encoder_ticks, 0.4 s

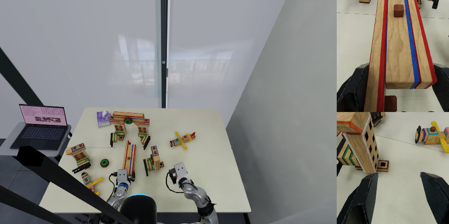R joints -24 -45 -12 -38 85 70 -31, 309 -134 148, 82 32 -47, 36 -93 -1, 49. L joints -15 20 -4 -34 -44 59 36, 333 133 62, 89 -2 -45, 0 -100 4, 64. Camera -62 -68 1000, 68 -4 -73, -3 -100 2
1778,1535,1910,1615,3020,2848,1693,49,1878,2275,2004,1662,1552,2719,2460,64

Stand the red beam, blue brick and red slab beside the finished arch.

1776,1534,1903,1623,3018,2847,1691,49,1884,2280,2000,1697,1567,2714,2466,22
